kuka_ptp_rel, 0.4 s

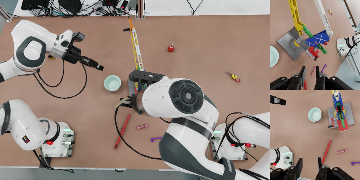R joints 12 -39 59 -118 31 120 63, 64 41 447, 23 35 -91, 3 -94 -35, 36. L joints -49 -43 16 -156 -41 129 20, 274 206 372, -8 -73 -68, -49 -57 66, 24. Camera -124 9 1060, 38 3 -93, 2 -100 -3

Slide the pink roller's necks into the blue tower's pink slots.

R: PTP_REL {A1 -23.84, A2 4.39, A3 26.72, A4 2.83, A5 2.68, A6 -2.57, A7 20.25}
R: GRIP(36.7)
L: GRIP(24.7)
